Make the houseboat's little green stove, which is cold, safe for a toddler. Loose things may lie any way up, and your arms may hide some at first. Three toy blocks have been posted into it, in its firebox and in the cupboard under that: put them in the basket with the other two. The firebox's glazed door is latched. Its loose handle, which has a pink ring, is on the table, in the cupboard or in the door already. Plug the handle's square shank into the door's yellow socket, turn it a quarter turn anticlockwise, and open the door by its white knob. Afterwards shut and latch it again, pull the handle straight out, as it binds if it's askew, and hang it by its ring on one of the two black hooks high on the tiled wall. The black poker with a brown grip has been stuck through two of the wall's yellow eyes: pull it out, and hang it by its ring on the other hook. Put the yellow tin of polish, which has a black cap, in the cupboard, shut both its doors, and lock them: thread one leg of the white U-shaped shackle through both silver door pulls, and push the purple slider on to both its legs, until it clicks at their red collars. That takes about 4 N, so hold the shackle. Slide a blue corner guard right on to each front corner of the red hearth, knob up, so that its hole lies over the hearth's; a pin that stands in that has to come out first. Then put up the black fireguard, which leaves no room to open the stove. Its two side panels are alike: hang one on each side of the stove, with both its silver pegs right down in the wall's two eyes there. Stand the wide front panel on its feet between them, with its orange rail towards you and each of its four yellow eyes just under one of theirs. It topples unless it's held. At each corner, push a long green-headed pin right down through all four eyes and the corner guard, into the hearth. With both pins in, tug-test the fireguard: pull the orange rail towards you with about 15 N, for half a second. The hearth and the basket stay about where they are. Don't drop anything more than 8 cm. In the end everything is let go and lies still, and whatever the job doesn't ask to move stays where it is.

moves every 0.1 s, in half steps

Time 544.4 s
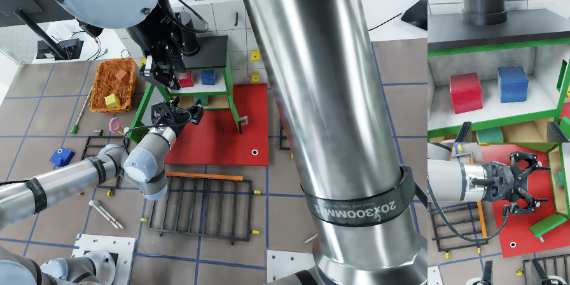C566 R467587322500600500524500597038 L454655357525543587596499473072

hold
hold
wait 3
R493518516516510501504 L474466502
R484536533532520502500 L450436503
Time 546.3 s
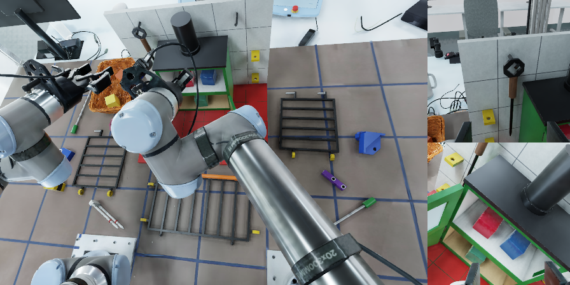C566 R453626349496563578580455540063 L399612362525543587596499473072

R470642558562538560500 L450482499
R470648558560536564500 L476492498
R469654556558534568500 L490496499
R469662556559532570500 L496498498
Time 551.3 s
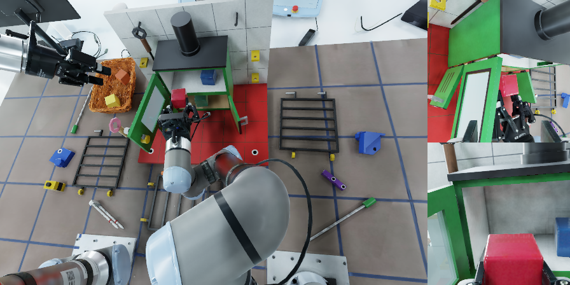C566 R442659360488521597599510511050 L405615353564575515576435498062

R473366389454460559490 L538506470399510450500
R471350396450460561490 L538506472397510450500
R472342400446464562490 L538506474397510450500
R472336404442466562490 L536506474397510448500
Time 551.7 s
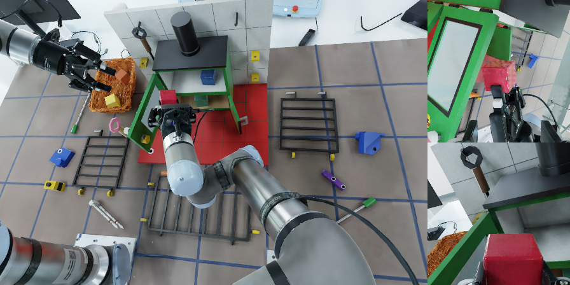C566 R438642348465533588590538522050 L410616349578559482562426525062

R474344407442470560490 L537504476399510448500
R477354413443474556490 L537504476399510448500
R482392435458482541490 L527502484423508461500
R489426455472488528490 L519500491448506473500
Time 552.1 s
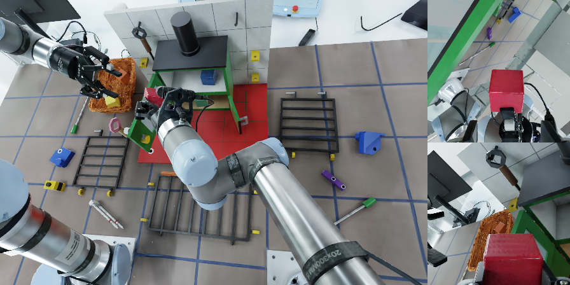C566 R435625338447542574577561520050 L414617346587531460549430552062

R492458474485494515490 L510500497469504486500
R497478486493496508490 L506500500486502493500
R498488494 L502502500492500497500
R500492498
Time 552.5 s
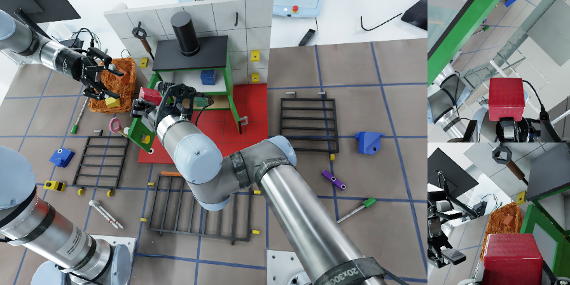C566 R435621336444543571573566518050 L415617346587523457546433558062

R500496500
hold
hold
hold
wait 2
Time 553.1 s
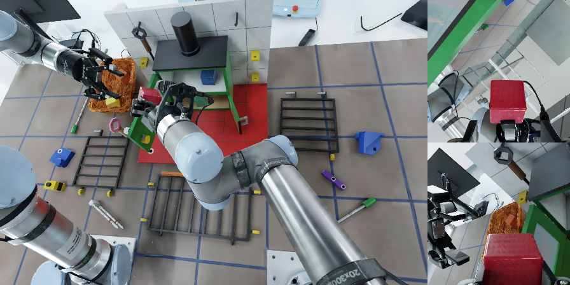C566 R435621335443542571573566519050 L415617346588522457546433559062

hold
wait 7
L531506484500502498500
L562512470
L586518459500504496500
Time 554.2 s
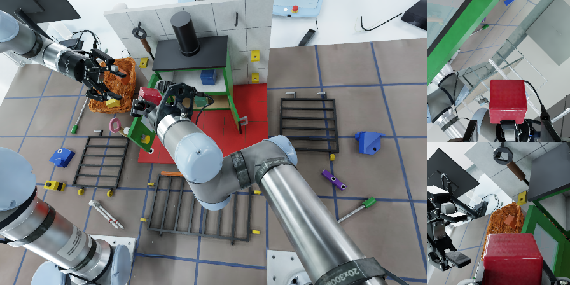C566 R435621336443542571573566519050 L418618345587522457546433559062

L599522452
L595522452
L589520454
L578518459
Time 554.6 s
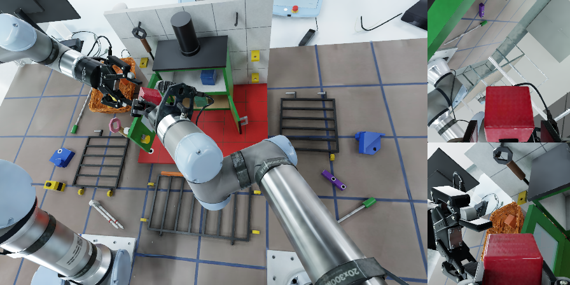C566 R435621336443543571573566519050 L429620339587521456546433558062

L570516464
L552514473
L537510482
L523506489
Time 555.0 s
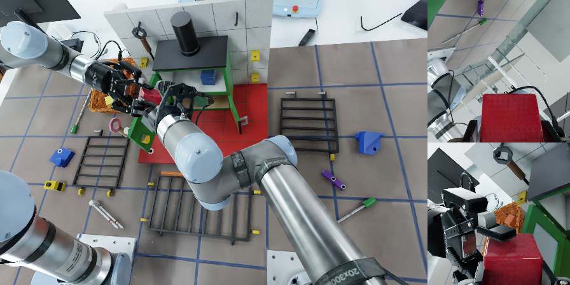C566 R435621336443543571573566519050 L436622335587521456546433558062

L514504493
L508502498500500498460
L504502498500500498460
L502502500500500498460
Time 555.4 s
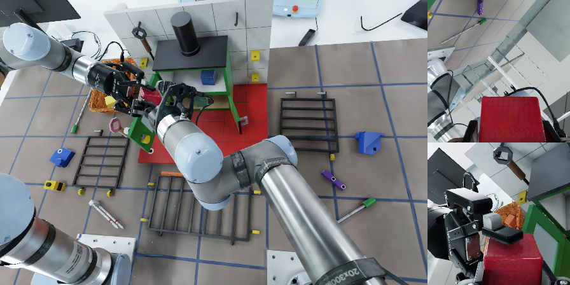C566 R435621336443543571573566519050 L437622335587520456545432558056

hold
L498502500500500500460
L498502500500502500460
L498502500500502500460
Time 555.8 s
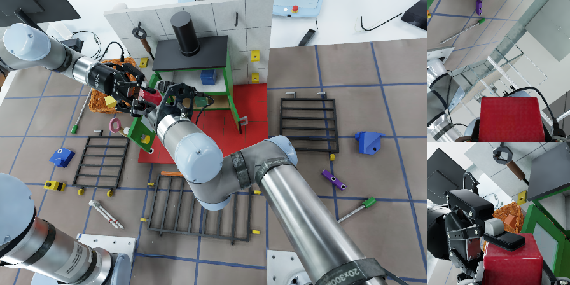C566 R435621336443543571573566518050 L437622335587520456545432558051

hold
R500498500500500500514
R500498500500500500514
R500498498500500500514
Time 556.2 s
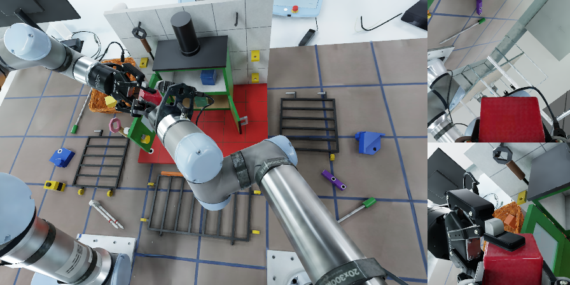C566 R435621336443543571573566518050 L437622335587520455545432558051

R500498498500500500514
R522480471500500500512
R545466445
R565452418
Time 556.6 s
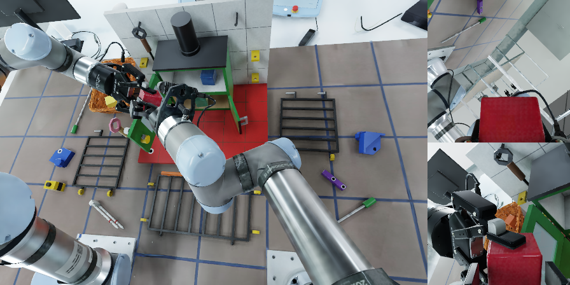C566 R437619333443542571573566518064 L437622334587520455545432558051

R580442401
R565454420
R545470443
R526484466
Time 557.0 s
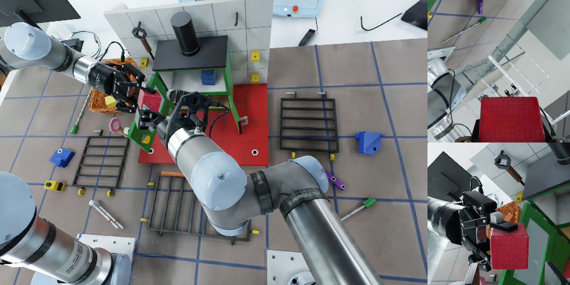C566 R445613323443542571573566518063 L437622335587520455546432557051

R513494483
R505498492
R502502498
R502502500
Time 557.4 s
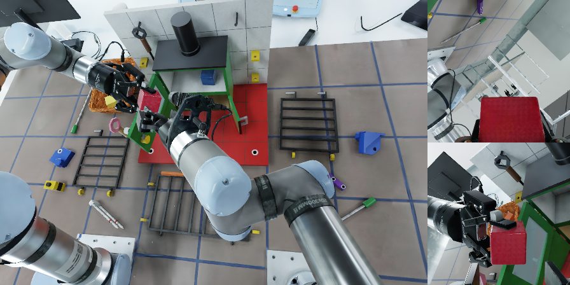C566 R446612321443543571573566518063 L437622335587520455546432558051

hold
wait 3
L475510524514500507490
L451522549529502514490
L415540583550504523490
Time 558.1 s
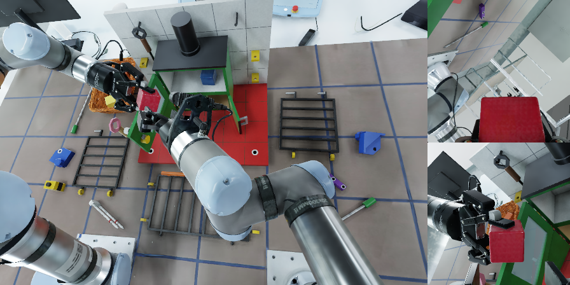C566 R446612321443543571573566518063 L435624337586524456547431554051

L389554611568506530490
L370568630578506535490
L359578641585506539490
L355586647587506541490
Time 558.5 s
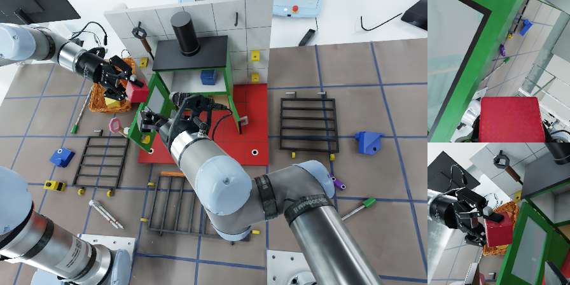C566 R446613321443543571573566518063 L421632351580548465558425531051

L353590647587506541490
L353594647585506541490
L353600645585506539490
L355604643583506539490
